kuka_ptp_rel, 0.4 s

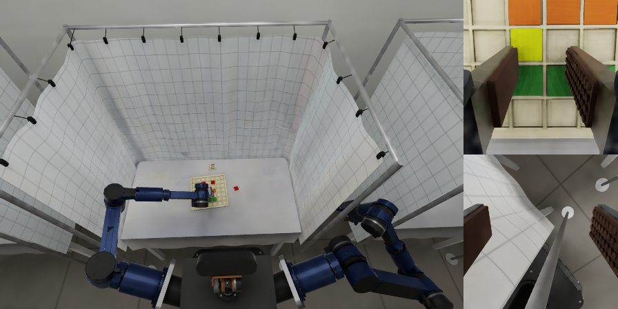R joints 63 -45 -148 -64 -126 -92, 234 -501 303, 28 1 -96, -64 -74 -20, 63. L joints 3 70 -91 -72 73 -95, 457 120 35, 27 3 -96, 8 -100 -1, 32. Camera -118 -6 1337, 55 -2 -83, -4 -100 0

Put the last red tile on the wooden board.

R: GRIP(63.5)
L: PTP_REL {A1 -1.96, A2 1.36, A3 0.16, A4 -1.62, A5 0.22, A6 -1.00}
L: GRIP(32.9)
